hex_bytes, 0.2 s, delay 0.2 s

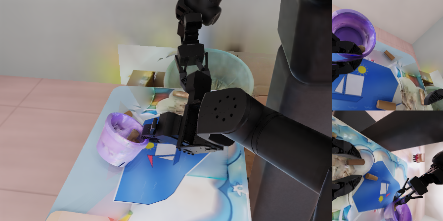R 92 517 831, 11 52 -84, -99 3 -11, 39. L -44 524 626, -57 60 57, 79 58 18, 7. Camera 587, 0 58 81, 100 0 0

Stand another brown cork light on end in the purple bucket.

7F17F68068128007FE919800800800800800800FFF
